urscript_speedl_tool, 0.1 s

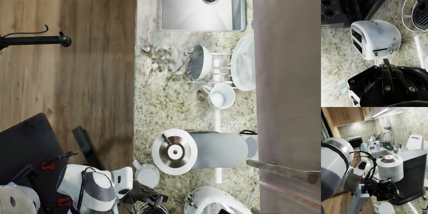R 16 924 -190, 80 54 -27, -47 84 28, 0. Camera 1132, 1 99 12, 100 -1 0

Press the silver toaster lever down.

speedl(in_tool([0.000, 0.007, -0.003, -0.03, -0.02, 0.00]), a=5)
rq_move(254)
